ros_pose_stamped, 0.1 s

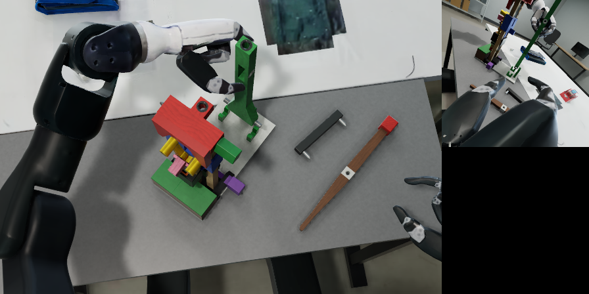R 319 -250 175, 53 83 -16, 77 -39 51, 36, tips 20 90 173, 22 144 191, 2 93 123, -16 98 125, -34 101 121. L 497 -46 230, -59 -63 -50, 70 -71 6, 14, tips 11 94 168, 13 132 178, 20 94 118, 37 92 111, 53 94 119. Camera 182 26 1018, 27 -3 -96, -11 -99 0
right_pose: {position: {x: 0.3194, y: -0.2496, z: 0.1748}, orientation: {x: -0.544, y: -0.533, z: -0.631, w: 0.150}}
right_gripper: {position: 0.0359}
right_thumb: {thumb_x: 0.0199, thumb_y: 0.0900, thumb_z: 0.1735}
right_index: {index_x: 0.0216, index_y: 0.1443, index_z: 0.1906}
right_middle: {middle_x: 0.0017, middle_y: 0.0929, middle_z: 0.1229}
right_ring: {ring_x: -0.0162, ring_y: 0.0983, ring_z: 0.1247}
right_little: {little_x: -0.0342, little_y: 0.1008, little_z: 0.1209}
left_pose: {position: {x: 0.4975, y: -0.0459, z: 0.2298}, orientation: {x: 0.806, y: 0.316, z: -0.452, w: 0.216}}
left_gripper: {position: 0.0145}
left_thumb: {thumb_x: 0.0110, thumb_y: 0.0942, thumb_z: 0.1682}
left_index: {index_x: 0.0135, index_y: 0.1316, index_z: 0.1784}
left_middle: {middle_x: 0.0200, middle_y: 0.0938, middle_z: 0.1178}
left_ring: {ring_x: 0.0370, ring_y: 0.0920, ring_z: 0.1106}
left_little: {little_x: 0.0531, little_y: 0.0939, little_z: 0.1186}

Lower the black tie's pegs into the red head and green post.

right_pose: {position: {x: 0.3194, y: -0.2496, z: 0.1748}, orientation: {x: -0.544, y: -0.533, z: -0.631, w: 0.149}}
right_gripper: {position: 0.0400}
right_thumb: {thumb_x: 0.0198, thumb_y: 0.0908, thumb_z: 0.1732}
right_index: {index_x: 0.0215, index_y: 0.1437, index_z: 0.1905}
right_ring: {ring_x: -0.0162, ring_y: 0.0984, ring_z: 0.1245}
left_pose: {position: {x: 0.4980, y: -0.0446, z: 0.2262}, orientation: {x: 0.801, y: 0.320, z: -0.461, w: 0.209}}
left_gripper: {position: 0.0000}
left_thumb: {thumb_x: 0.0110, thumb_y: 0.0941, thumb_z: 0.1682}
left_index: {index_x: 0.0134, index_y: 0.1314, index_z: 0.1783}
